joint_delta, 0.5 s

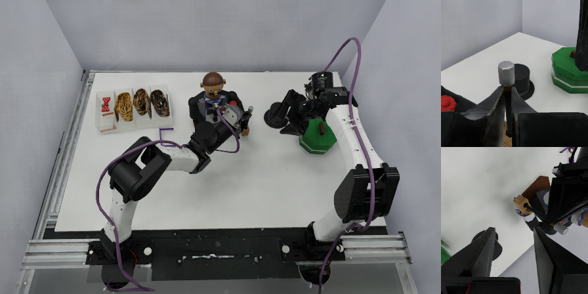R joints 2 91 84 -54 -25 34, 355 -200 200, 42 44 -80, 29 77 57, 53. L joints -45 118 63 67 4 0, 405 -107 187, 65 -74 19, -75 -66 -2, 8. Camera -170 17 962, 50 -3 -87, -2 -100 3

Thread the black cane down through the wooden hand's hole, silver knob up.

R500500500500500500499 L497495493515494516497
